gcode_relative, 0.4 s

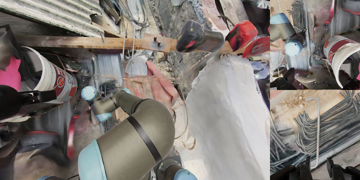R 496 185 23, 17 2 -99, -86 49 -14, 36. L 374 278 517, 46 3 -89, -1 100 2, 88. Camera 209 10 887, 38 -10 -92, -12 -99 6

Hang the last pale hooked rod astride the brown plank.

T1 G91 G1 X7.4 Y0.5 Z-44.8 A0.0 B0.0 C0.0 S35.6
T2 G91 G1 X0.0 Y0.0 Z0.0 A0.0 B0.0 C0.0 S87.6
